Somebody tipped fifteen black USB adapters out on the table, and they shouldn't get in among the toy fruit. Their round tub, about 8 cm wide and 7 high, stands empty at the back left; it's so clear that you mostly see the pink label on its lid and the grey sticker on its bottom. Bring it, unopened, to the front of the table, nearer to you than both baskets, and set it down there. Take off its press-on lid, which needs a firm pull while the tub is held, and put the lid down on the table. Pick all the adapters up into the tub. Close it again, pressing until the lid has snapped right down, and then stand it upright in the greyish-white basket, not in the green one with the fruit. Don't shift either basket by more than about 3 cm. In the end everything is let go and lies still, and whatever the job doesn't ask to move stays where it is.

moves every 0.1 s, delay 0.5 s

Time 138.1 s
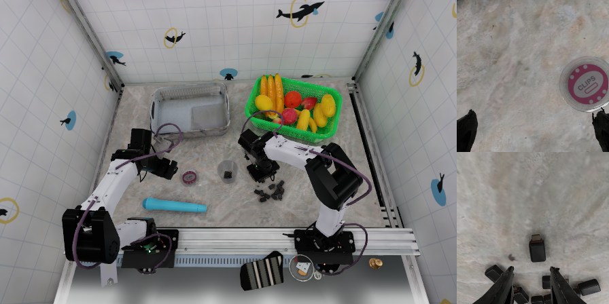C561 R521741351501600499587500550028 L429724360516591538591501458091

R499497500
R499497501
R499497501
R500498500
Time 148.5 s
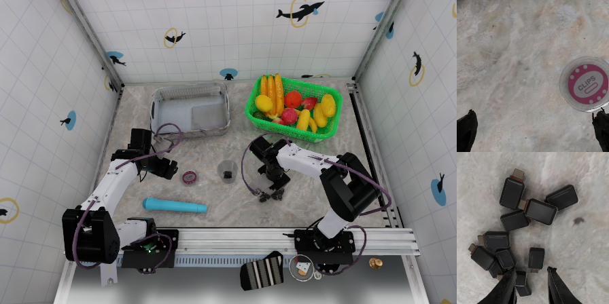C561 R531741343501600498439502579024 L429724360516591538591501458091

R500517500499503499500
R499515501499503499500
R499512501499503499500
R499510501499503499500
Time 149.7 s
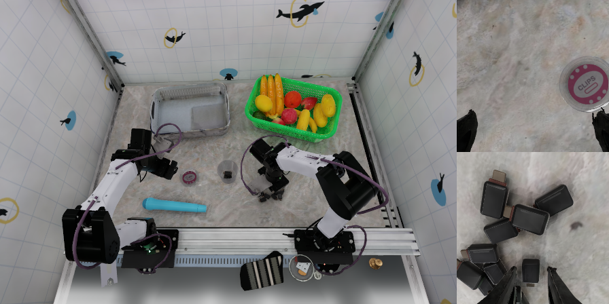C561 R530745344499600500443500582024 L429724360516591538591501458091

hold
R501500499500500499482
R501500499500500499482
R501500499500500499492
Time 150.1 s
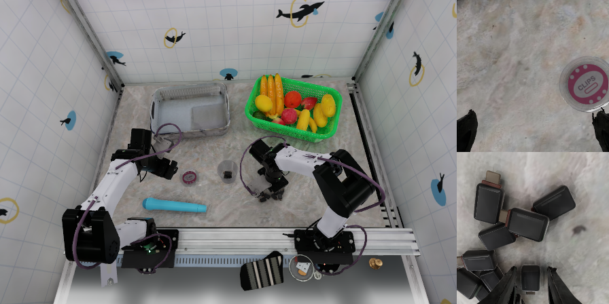C561 R530747344500600499444500583024 L429724360516591538591501458091

R500500499500500500493
R500500499499500500493
hold
R500478499
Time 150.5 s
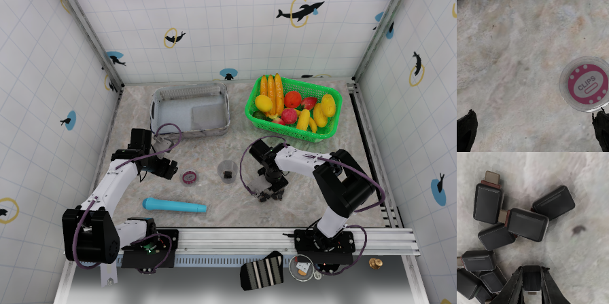C561 R530747344500600499445500583013 L429724360516591538591501458091

R500457500
R491432502500511500490
R482413506501523501490
R461429508500532500490
R444455504497536498490
R433484502494539496490
R430501506493542495490
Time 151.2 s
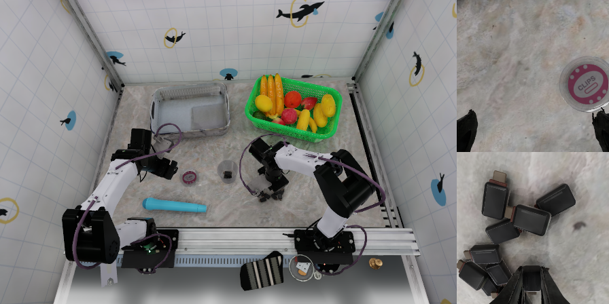C561 R530743345501600498446502584013 L429724360516591538591501458091

R437507508495544497490
R443510510498544498490
R467521503498532498490
R485532498498520498490
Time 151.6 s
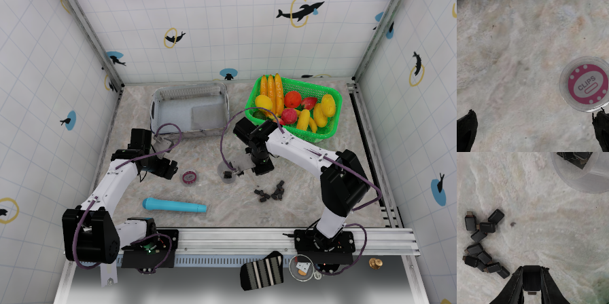C561 R513723352496600504470495595013 L429724360516591538591501458091

R497531495499511499490
R495529498500505501490
R491518502502502503490
R489510503502501504490
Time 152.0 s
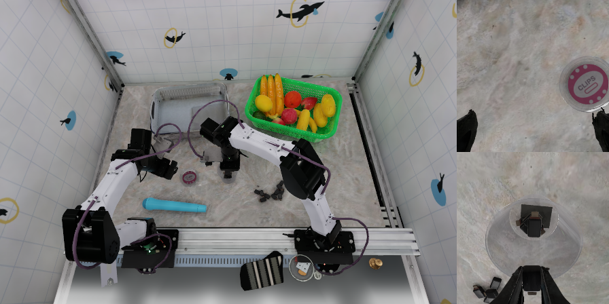C561 R489730357500600500512500599014 L429724360516591538591501458091

R490504502502500503490
R492503501
R492503501
R492503501501499503490
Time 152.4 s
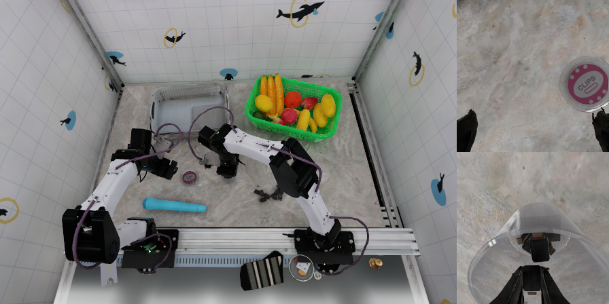C561 R491738355504600497521502598014 L429724360516591538591501458091

R492503501
R493503501
R493503501
R494503501501499502514
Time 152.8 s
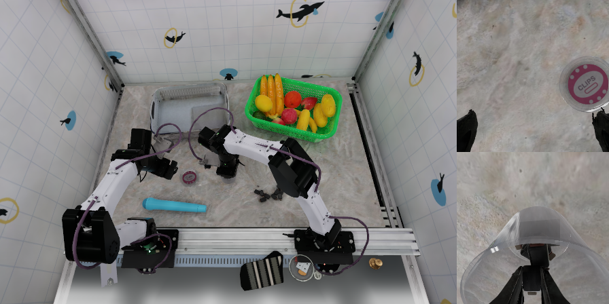C561 R491738355503600498522502597014 L429724360516591538591501458091

R495503500501499501509
R495503500501499501506
hold
R502499498
R503499499
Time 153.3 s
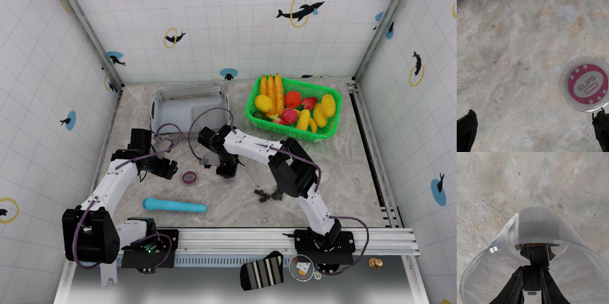C561 R491738355502600498522501597014 L429724360516591538591501458091

R503499499
R503478499
R503458499
R514442492499512499500
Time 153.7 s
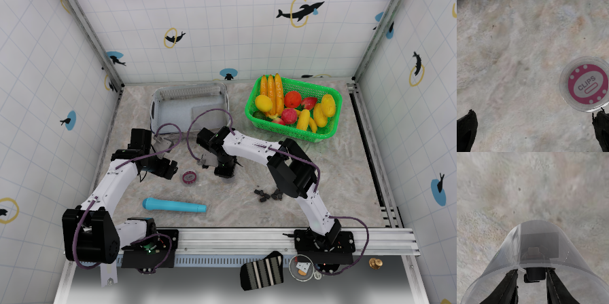C561 R488740356500600500521500598022 L429724360516591538591501458091

R527437485499523499500
R554456469498532498500
R571471461499538499500
R579493456500540500518
R570506466503542503518
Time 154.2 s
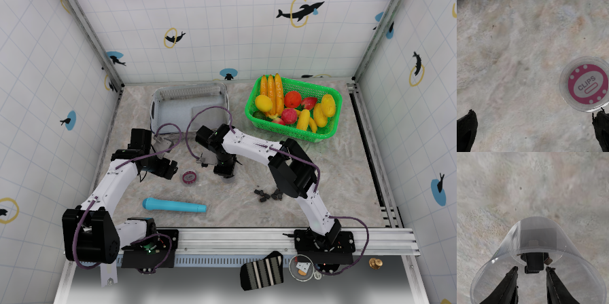C561 R487735356500600500522500598022 L429724360516591538591501458091

R545522482505543505509
R524532494507543506500
R504530506507532507500
R495523511507520507500
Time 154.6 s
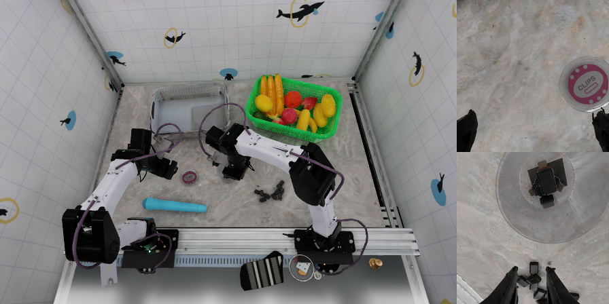C561 R507727343506600496551501586030 L429724360516591538591501458091

R489507514507511508500
R491501512505507507500
R495499508503505504500
R498498506502504503500
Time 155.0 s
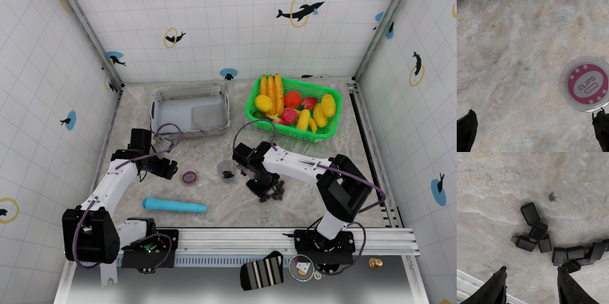C561 R522736334508600494576498564039 L429724360516591538591501458091

R500498505501503502500
R500498504501503502500
R501498503
R500498502
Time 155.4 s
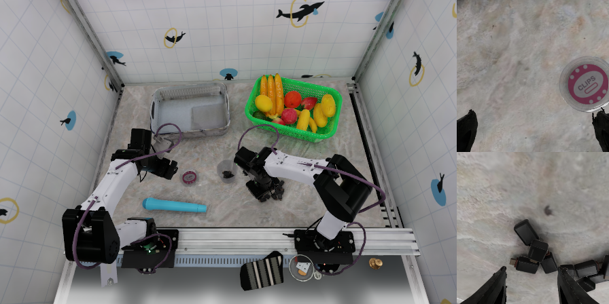C561 R520740336503600498583499556039 L429724360516591538591501458091

R500498501
R500497501
R500497501
R500497501
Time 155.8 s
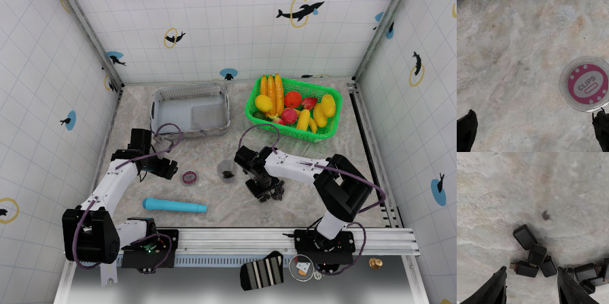C561 R520740337502600499584499554039 L429724360516591538591501458091

R500497500
R499498500
hold
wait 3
R501502501500500500494
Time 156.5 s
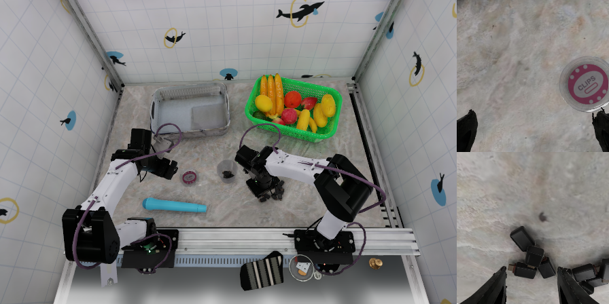C561 R520740338501600499585499553039 L429724360516591538591501458091

R502505503500500500494
R502507503
R501508502
R500510502
R500511501
R500511501
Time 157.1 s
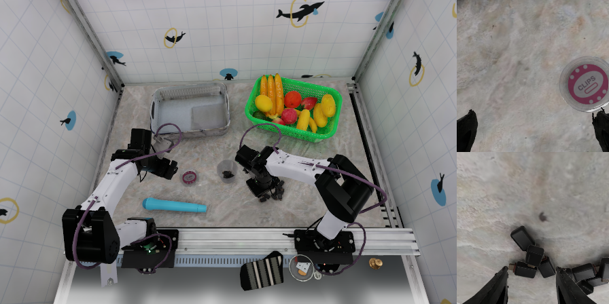C561 R520740338501600500585499553034 L429724360516591538591501458091

R500512501
R500511501
R500509501
R501508500
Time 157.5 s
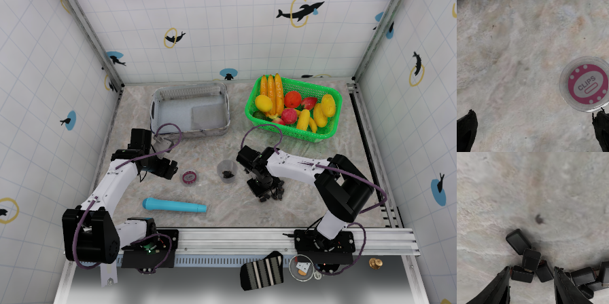C561 R521742338500600500585500552034 L429724360516591538591501458092

R501508500
R502508500
R502508499
R501507499
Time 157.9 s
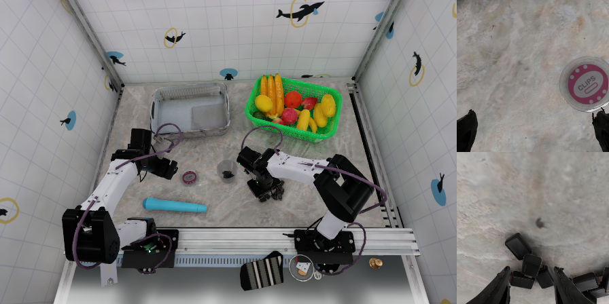C561 R520743338499600501585500552034 L429724360516591538591501458092

R501504500
R500502500
hold
hold
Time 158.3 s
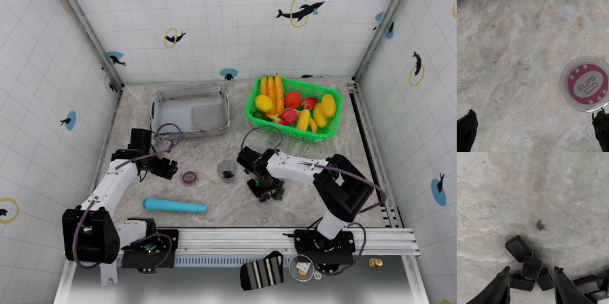C561 R520744339500600501586500552034 L429724360516591538591501458092

hold
R500500500500500500472
R500500500500500500472
R500500500500500500487
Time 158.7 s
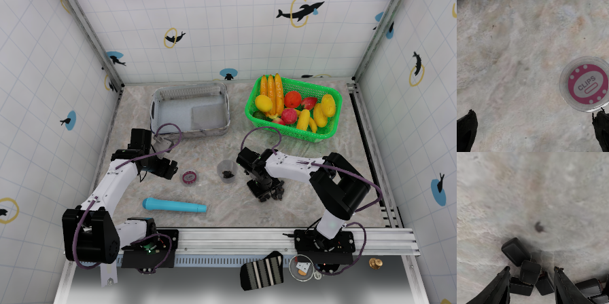C561 R521745338501600500585499552034 L429724360516591538591501458092

R500500500500500500491
R500499500500500500491
R500500500500500500491
R500481500
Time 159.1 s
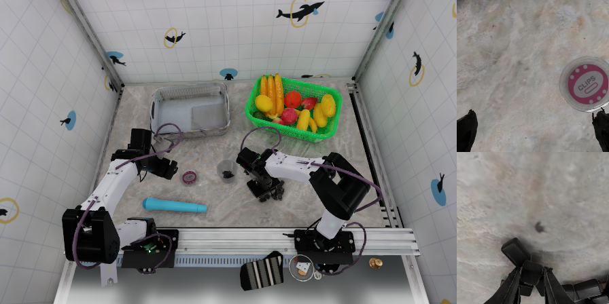C561 R521745338501600500585499552017 L429724360516591538591501458092

R500462500
R493439504500491500490
R487422508501482501490
R471434516500474500490
R461456518498469497490
R453483522496467494490
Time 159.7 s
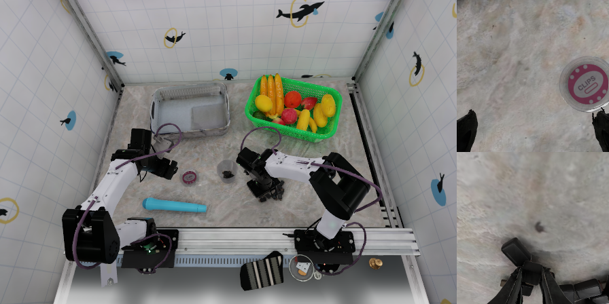C561 R521744338501600499585499553015 L429724360516591538591501458092

R448501521495465492490
R453509517496465493490
R457511515497465496490
R477521504498465496490
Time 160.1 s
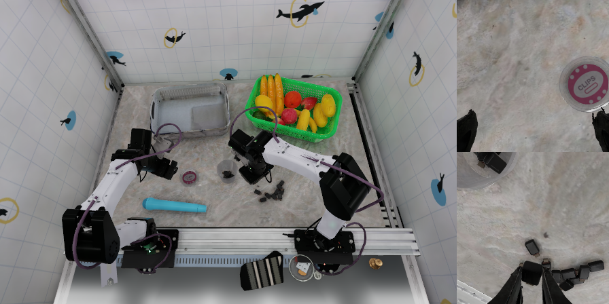C561 R511724347495600505576501565015 L429724360516591538591501458092

R492530496498465496490
R500528491498474497490
R497526493499483499490
R493516496500490500490
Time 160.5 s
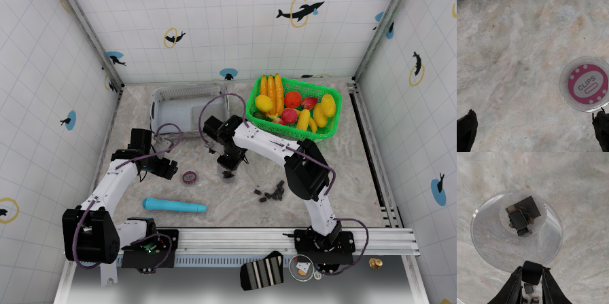C561 R492726358498600502552499585015 L429724360516591538591501458092

R493510497501494501490
R494505496500496501490
R495504495500497500490
R495502494
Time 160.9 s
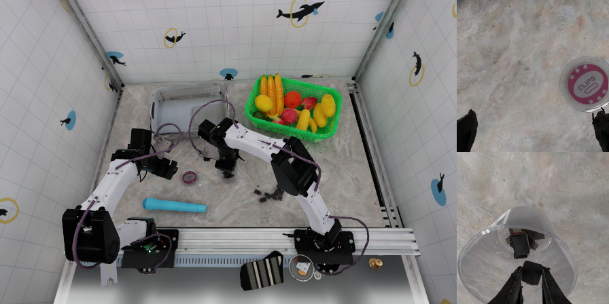C561 R490735359502600499525501597015 L429724360516591538591501458092

R496502494
R496502495
R498502496
R500502498
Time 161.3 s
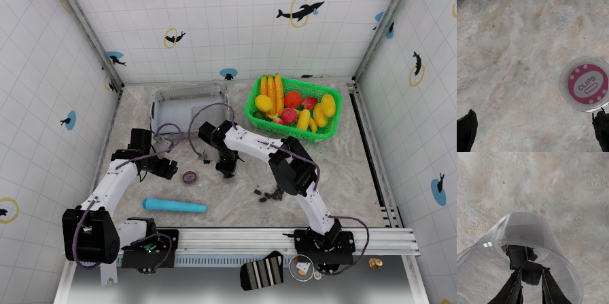C561 R490737359501600500522500598015 L429724360516591538591501458092

R501502499
R501502499
hold
hold
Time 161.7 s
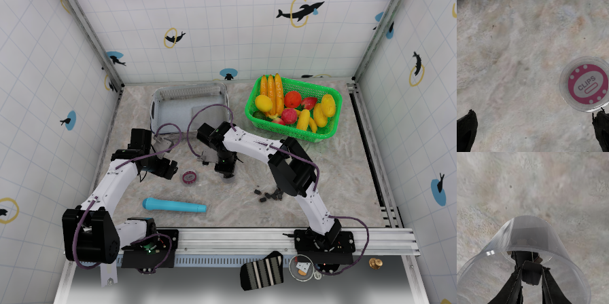C561 R489737358500600500520500598015 L429724360516591538591501458092

hold
hold
R500500500500500500514
R500500500500500500509
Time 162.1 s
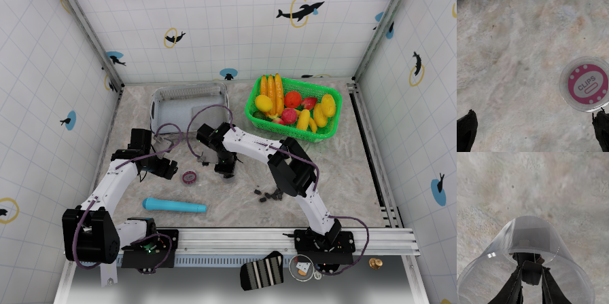C561 R489737358501600500520500598015 L429724360516591538591501458092

R500500500500500500506
hold
hold
hold
hold
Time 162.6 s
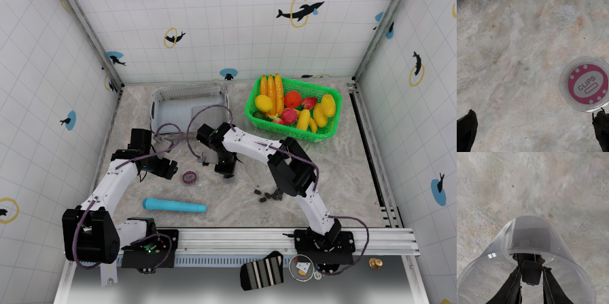C561 R489738358501600499520500598021 L429724360516591538591501458092

R500479500
R500459500
R517447498500490500500
R536444494500481500500
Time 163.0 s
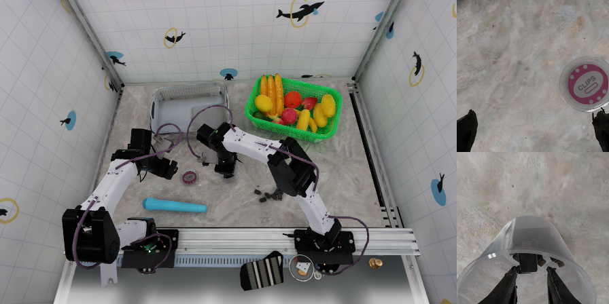C561 R489737358501600499520500598023 L429724360516591538591501458092

R567462486499474498500
R585473485499471499500
R592485487500469500509
R584493493502466503509
R576500496504464505505
R573504498505463506500
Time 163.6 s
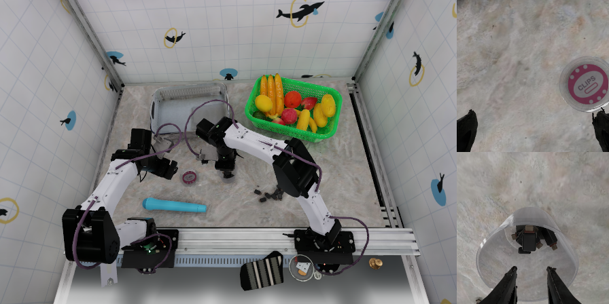C561 R491729357500600500509500600023 L429724360516591538591501458092

R554515501505463506500
R536527504506462506500
R515527508506471505500
R504521510506481504500
